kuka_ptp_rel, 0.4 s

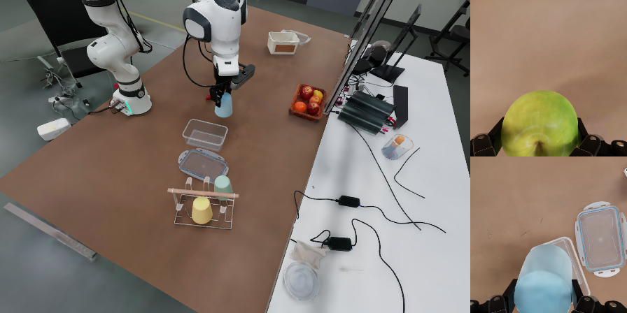R joints -6 -1 2 -116 3 114 4, 542 -562 295, -2 5 -100, -15 -99 -5, 64. L joints -48 27 -19 -114 14 139 -52, 250 -9 77, -1 0 -100, -38 -92 1, 78. Camera 844 -1189 863, -20 56 -81, 90 43 8

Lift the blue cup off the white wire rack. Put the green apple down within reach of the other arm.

R: PTP_REL {A1 1.86, A2 -0.54, A3 1.76, A4 -0.70, A5 -0.38, A6 0.48, A7 -0.75}
R: GRIP(24.3)
L: PTP_REL {A1 -1.63, A2 2.98, A3 1.16, A4 1.48, A5 0.62, A6 1.36, A7 -2.46}
L: GRIP(38.3)
